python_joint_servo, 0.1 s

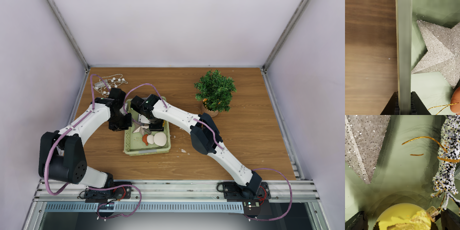R joints 56 148 137 -77 16 -32, 324 88 25, 25 -13 -96, 97 -2 25, 58. L joints -10 86 58 -52 3 -16, 277 245 70, 14 -9 -99, 10 -99 10, 6. Camera -112 19 849, 51 0 -86, 0 -100 0
right.servo_j([0.972, 2.588, 2.396, -1.337, 0.281, -0.565])
right.gripper.move(0.058)
left.servo_j([-0.176, 1.506, 1.004, -0.915, 0.059, -0.282])
left.gripper.move(0.006)

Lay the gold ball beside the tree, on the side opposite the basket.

right.servo_j([0.975, 2.588, 2.418, -1.377, 0.298, -0.549])
right.gripper.move(0.059)
left.servo_j([-0.173, 1.505, 1.003, -0.916, 0.067, -0.275])
left.gripper.move(0.000)
